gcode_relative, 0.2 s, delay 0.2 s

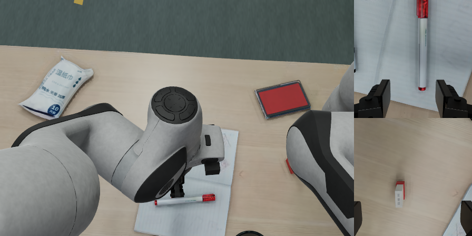R 360 -254 245, 0 0 -100, -37 93 0, 85. L 313 21 138, -2 0 -100, -98 -21 1, 41. Camera 21 -21 1037, 43 6 -90, 13 -99 0

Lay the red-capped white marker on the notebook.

T1 G91 G1 X0.0 Y0.0 Z0.0 A0.0 B0.0 C0.0 S85.0
T2 G91 G1 X10.3 Y38.9 Z24.3 A0.0 B0.2 C0.1 S73.3
